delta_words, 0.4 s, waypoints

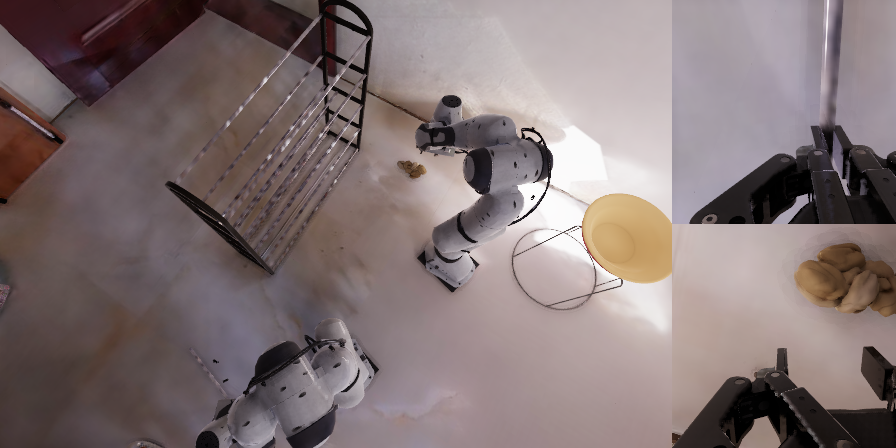R 412 1334 799, 1 100 -1, -98 1 20, 58. L -345 1398 -259, 0 100 0, -72 0 -69, 11. Camera 1456, 0 95 33, 100 0 0

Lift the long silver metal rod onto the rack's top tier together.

R left 103 up 2 near 87 ccw 26 close 1 L left 83 down 1 away 54 ccw 19 close 11
